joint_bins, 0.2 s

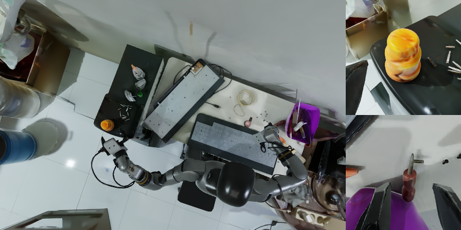R joints -62 -62 73 -10 -39 10 74, 314 -203 46, 37 -32 -87, 66 75 0, 36. L joints 40 43 108 -11 -41 72 -29, 8 523 217, 57 73 -38, 79 -61 1, 82. Camera 75 248 1243, 10 5 -99, 35 -94 -1

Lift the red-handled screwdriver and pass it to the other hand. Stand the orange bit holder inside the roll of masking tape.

122 126 137 128 132 130 123 112 128 127 128 128 128 127 128 255
